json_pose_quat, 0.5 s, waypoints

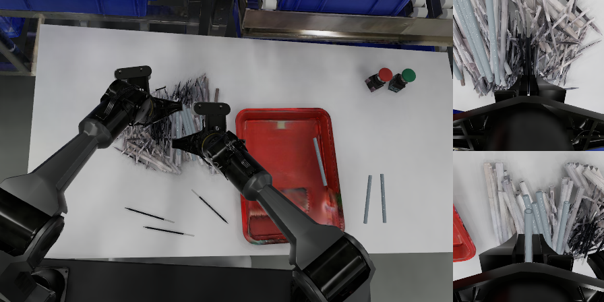R 358 -14 75, 34 15 -93, -13 99 12, 8. L 409 115 72, 24 -9 -97, -20 97 -14, 3. Camera 149 23 863, 23 -12 -97, 7 -99 14
{"right": {"position": [0.358, -0.014, 0.075], "rotation": [0.178, -0.051, 0.980, 0.069], "gripper": 0.008}, "left": {"position": [0.409, 0.115, 0.072], "rotation": [0.113, -0.106, 0.986, -0.058], "gripper": 0.003}}

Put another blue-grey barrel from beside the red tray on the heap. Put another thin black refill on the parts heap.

{"right": {"position": [0.357, 0.027, 0.066], "rotation": [0.178, -0.095, 0.977, 0.072], "gripper": 0.000}, "left": {"position": [0.412, 0.114, 0.073], "rotation": [0.124, -0.105, 0.985, -0.061], "gripper": 0.000}}
